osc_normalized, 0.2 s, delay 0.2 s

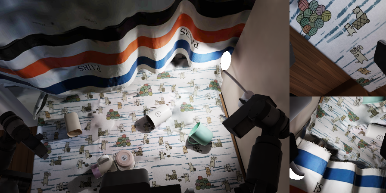R 349 -403 364, 59 4 -81, -49 81 -32, 86. L 363 422 113, -7 1 -100, -66 -75 4, 86. Camera -46 -44 1233, 49 -3 -87, -11 -99 -2

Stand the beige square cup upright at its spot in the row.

[-0.006, 0.007, -0.009, 0.000, 0.000, 0.000, -1.00, 0.054, -0.057, -0.004, 0.008, -0.018, 0.109, -1.00]
